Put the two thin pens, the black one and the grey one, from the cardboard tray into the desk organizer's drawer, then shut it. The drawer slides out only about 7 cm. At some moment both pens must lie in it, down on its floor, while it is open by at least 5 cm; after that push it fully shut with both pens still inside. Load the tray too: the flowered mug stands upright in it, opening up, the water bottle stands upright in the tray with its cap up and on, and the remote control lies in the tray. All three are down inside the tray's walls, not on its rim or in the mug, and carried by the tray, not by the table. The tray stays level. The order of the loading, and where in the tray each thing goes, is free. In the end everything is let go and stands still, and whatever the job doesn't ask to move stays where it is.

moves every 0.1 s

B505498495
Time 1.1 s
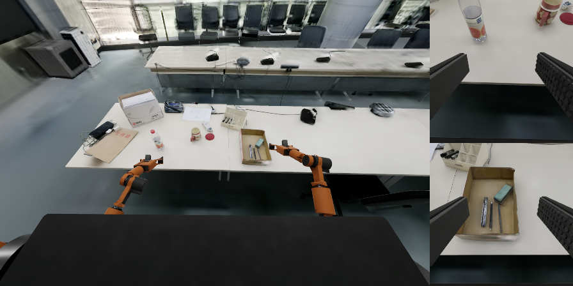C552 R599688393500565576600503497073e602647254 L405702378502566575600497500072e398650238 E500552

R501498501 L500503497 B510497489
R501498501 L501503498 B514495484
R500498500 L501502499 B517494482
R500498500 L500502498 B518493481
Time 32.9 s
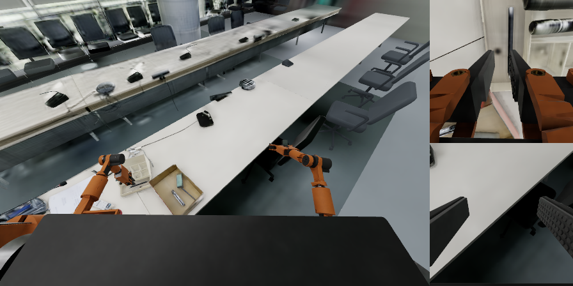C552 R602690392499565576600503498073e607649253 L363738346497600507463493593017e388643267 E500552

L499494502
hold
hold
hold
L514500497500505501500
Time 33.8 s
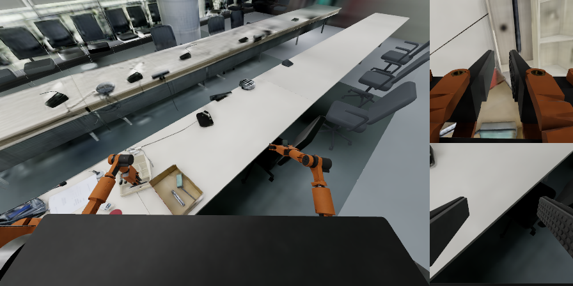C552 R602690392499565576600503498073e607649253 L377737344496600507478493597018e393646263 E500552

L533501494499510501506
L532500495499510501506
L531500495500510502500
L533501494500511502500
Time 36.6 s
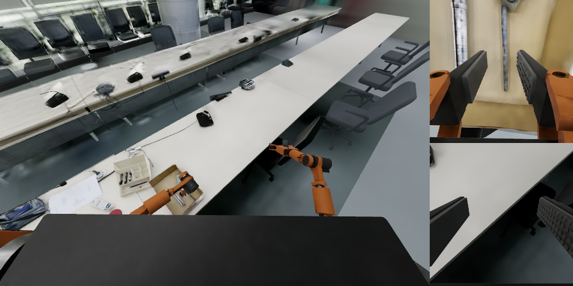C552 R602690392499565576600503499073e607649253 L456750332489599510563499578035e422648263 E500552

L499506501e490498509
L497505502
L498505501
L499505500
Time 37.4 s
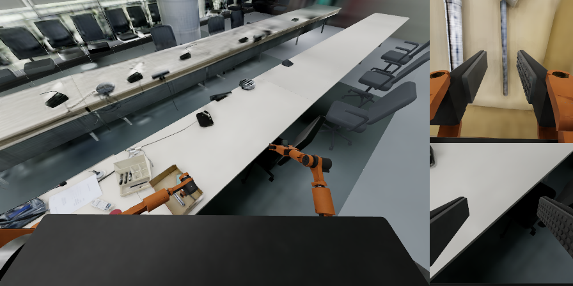C552 R602690392499565576600503499073e607649253 L456753332489599509563499578035e419647268 E500552

hold
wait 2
L500504501497500496496
L500508502494499492500
L500507502494498492491
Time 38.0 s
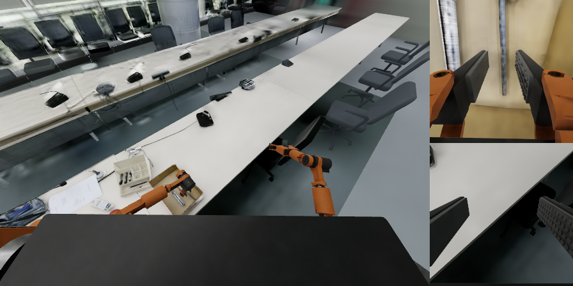C552 R602690392499565576600503499073e607649253 L456755333497600504562499578030e417646270 E500552

L501506503495498493494
L500509502497499497500
L499511502
L501508501e498497507
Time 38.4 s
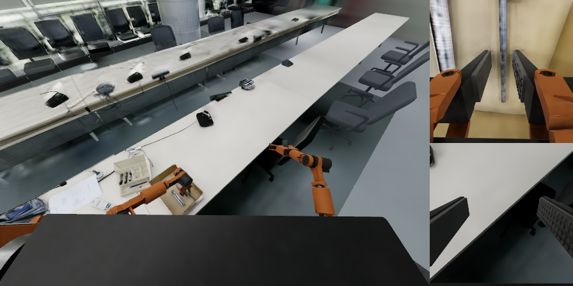C552 R602690392499565576600503499073e607649253 L456759333501600500561499579025e417644274 E500552

L501505500e496498506
L501504500
L499505500
L500503500500500500475
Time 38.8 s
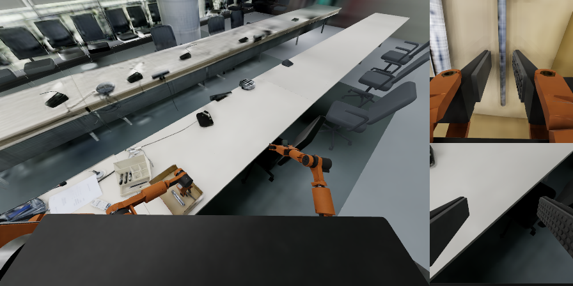C552 R602690392499565576600503499073e607649253 L455761334500600500561500579020e417643276 E500552

L501500500500500500475
L500500501500501500486
L500500501500501499494
L500500500500500499494
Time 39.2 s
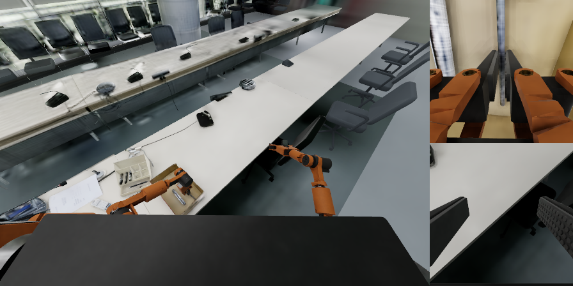C552 R602690392499565576600503499073e607649253 L456761334501600500561499579007e417643276 E500552

L501500500501500500494
L500487500
L500475500
L499467499
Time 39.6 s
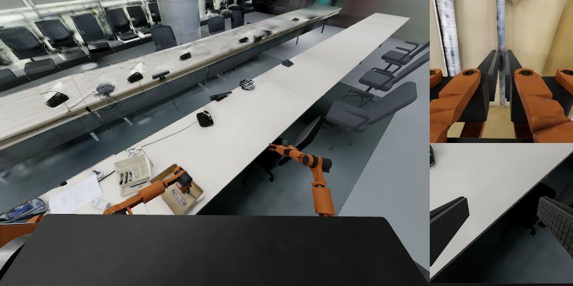C552 R602690392499565576600503498073e607649253 L456754335501600501561498579007e414644274 E500552

L500462499
L499463499
L499464499
L500480499
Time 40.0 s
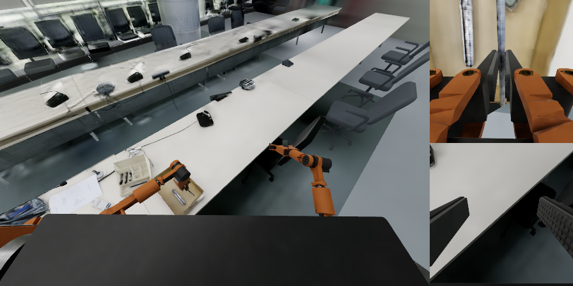C552 R602690392499565576600503498073e607649253 L456739335501600502561498579007e410645272 E500552

L500496500
hold
hold
L486500501500496500494
L473499503500491500494
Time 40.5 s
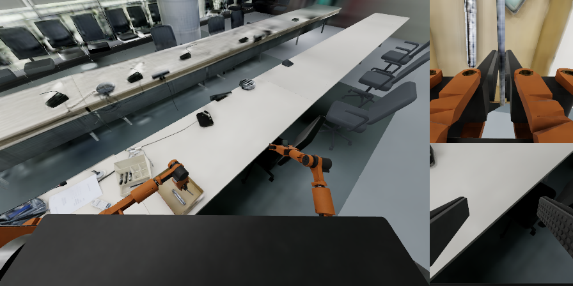C552 R602690392499565576600503498073e607649253 L452738335501600501558498582007e408646271 E500552

L467499503500489500494
L467499503500490500494
L467499504501490500494
L467499504501490500494
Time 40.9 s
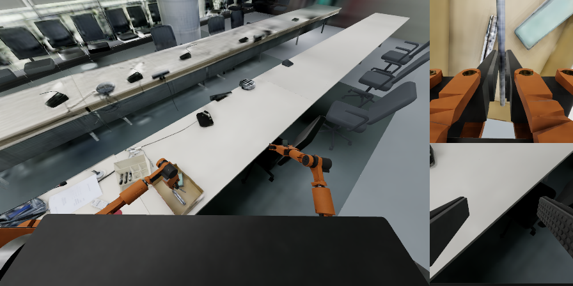C552 R602690392499565576600503498073e607649253 L438738336501600502544498590007e400646267 E500552

L467500503500490500494
L467499503500489500494e490501491
L467499503501489500494e492501491
L468499503501490500494
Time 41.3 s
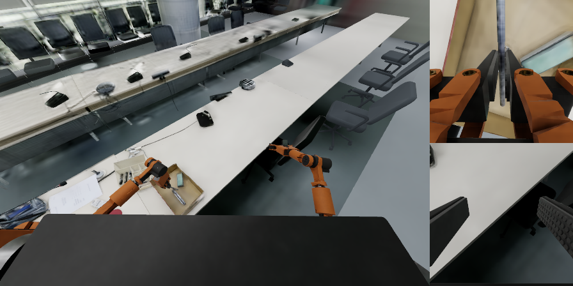C552 R602690392499565576600503498073e607649253 L424738338501600503529497596007e395647264 E500552

L466499504500490500494
L467499504500490500494
L467499504501490500494
L467499504501490500494
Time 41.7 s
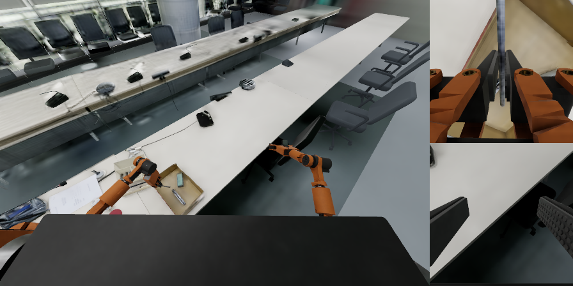C552 R602690392499565576600503498073e607649253 L409737339500600504514496599007e390646262 E500552

L468499503500489500494
L467498504500489501494
L467498504501490501494
L467499504501490500494
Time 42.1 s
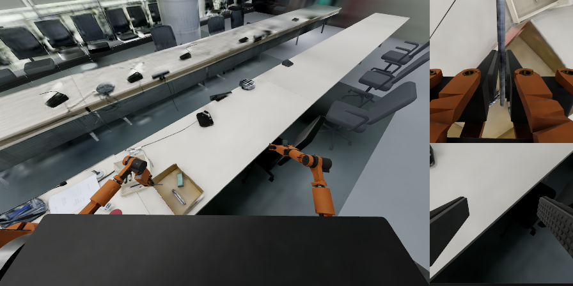C552 R602690392499565576600503498073e607649253 L396737340499600504498495600007e385645261 E500552

L467499504500490500494e496498500
L466499503500489500494e496498501
L467498504501489500494
L467499504501490500494
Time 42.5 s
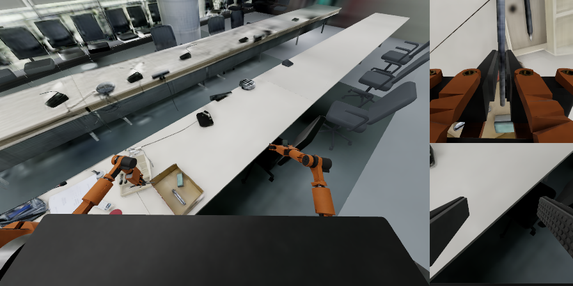C552 R602690392499565576600503498073e607649253 L381737342499600505482495598007e382644262 E500552

L467499504501490500494
L467498505501489500494
L469499504500489500494
L470500504500490500494
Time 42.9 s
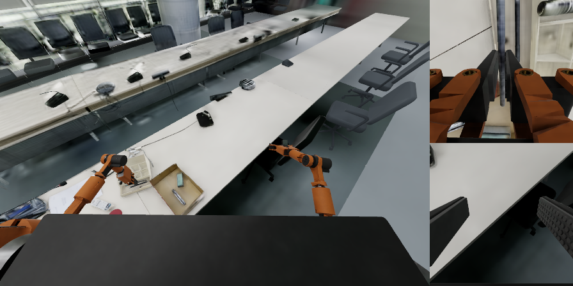C552 R602690392499565576600503498073e607649253 L368737343498600505467494594007e379641263 E500552

L481508503501495500494
L492515502
L498521501500499500494
L499525501
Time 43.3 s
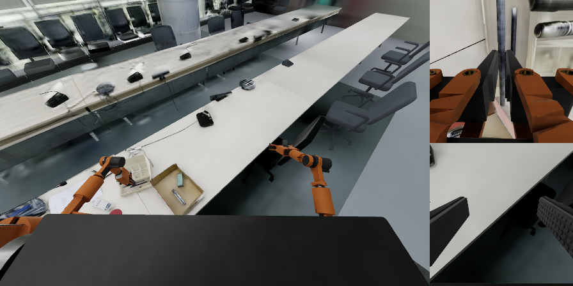C552 R602690392499565576600503498073e607649253 L363744344498600506463494593007e378640266 E500552

L500525501499500499494
L501524501
L500522500
L500520501
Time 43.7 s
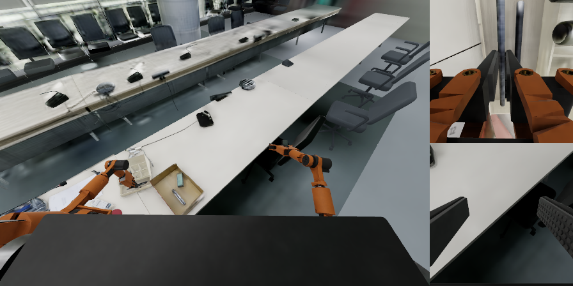C552 R602690392499565576600503499073e607649253 L363755344498600505463495593007e380639272 E500552

L500516501e508495517
L501512502e508495515
L501506502499500500514
L500500501499500500512
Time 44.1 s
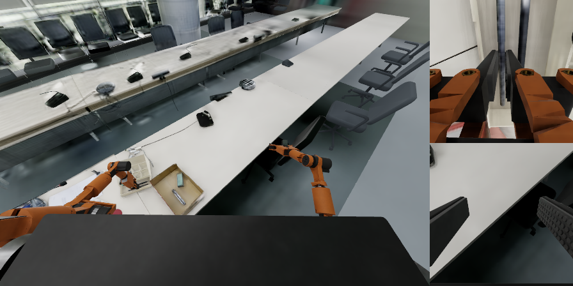C552 R602690392499565576600503499073e607649253 L363759344498600504463496593012e382637276 E500552

L500499501500500500510
hold
hold
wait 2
L500490500
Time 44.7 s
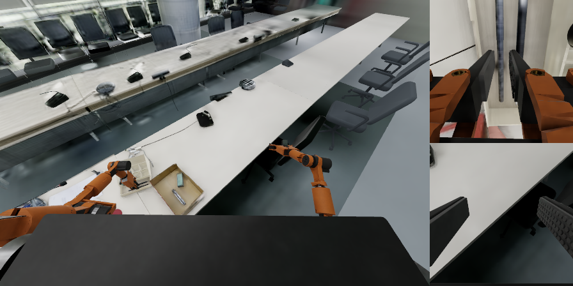C552 R602690392499565576600503499073e607649253 L363758345499600504463495593017e382637276 E500552

L500480501
L500475500499500500500
L499473498
L499484499
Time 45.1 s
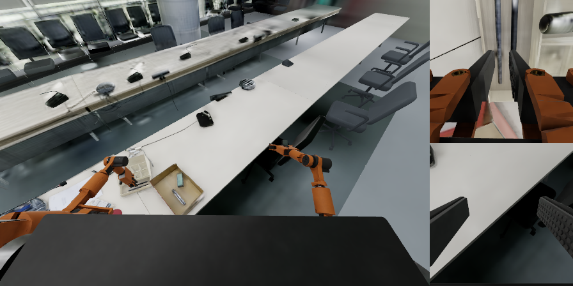C552 R602690392499565576600503499073e607649253 L364748346499600504463496593017e381639271 E500552

L499496499
hold
hold
hold
L504500487501500500492
